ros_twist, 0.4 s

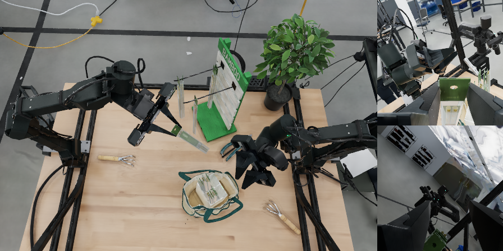R -138 -140 343, -82 56 15, 48 53 70, 36. L -22 41 413, -48 -85 -21, -79 53 -31, 23. Camera -292 1 1032, 42 1 -91, 3 -100 0

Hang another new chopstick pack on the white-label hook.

right_twist: {linear: {x: 0.020, y: 0.011, z: -0.120}, angular: {x: -0.90, y: 0.43, z: -0.39}}
right_gripper: {position: 0.036}
left_twist: {linear: {x: 0.225, y: 0.071, z: -0.115}, angular: {x: 0.60, y: 0.52, z: 1.23}}
left_gripper: {position: 0.013}
